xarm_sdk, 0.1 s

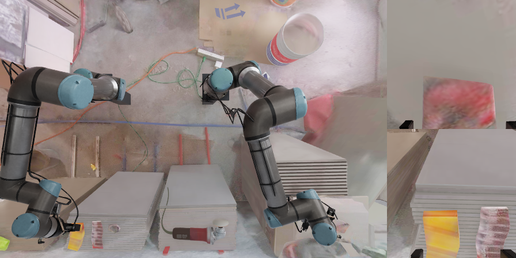R 692 -353 143, 43 0 -90, 0 100 0, 75. L 688 822 127, 21 52 -83, -92 38 1, 88. Camera 245 186 1183, 0 2 -100, 1 100 2
right.set_servo_cartesian([691.6, -353.4, 142.9, -179.8, 25.2, 179.9])
right.set_gripper_position(731)
left.set_servo_cartesian([687.7, 822.0, 126.7, 179.2, 34.2, -112.9])
left.set_gripper_position(850)

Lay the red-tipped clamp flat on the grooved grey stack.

right.set_gripper_position(733)
left.set_servo_cartesian([687.8, 821.0, 125.5, 179.2, 34.3, -112.8])
left.set_gripper_position(462)
